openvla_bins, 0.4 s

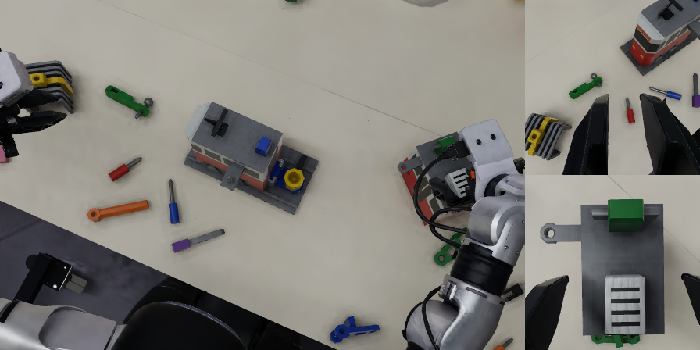R 285 -3 829, -17 -23 96, 94 -34 8, 82. L -267 -86 736, 65 -17 74, 47 85 -22, 22. Camera 946, 0 -25 -97

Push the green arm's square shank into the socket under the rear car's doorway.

126 125 140 128 128 128 255 128 128 128 128 128 128 71
